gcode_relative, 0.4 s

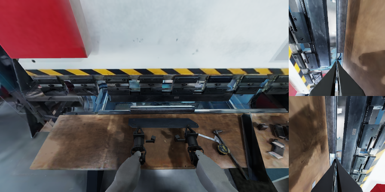R 634 -230 68, 99 -1 -11, 11 0 99, 3. L 629 96 68, 99 0 -11, -11 0 -99, 3. Base. Camera 156 59 831, 72 0 -70, 0 -100 0

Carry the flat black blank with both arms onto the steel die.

T1 G91 G1 X52.5 Y-17.7 Z-5.6 A0.0 B0.1 C-0.1 S0.0
T2 G91 G1 X52.9 Y-17.6 Z-5.1 A0.1 B0.2 C-0.2 S0.0
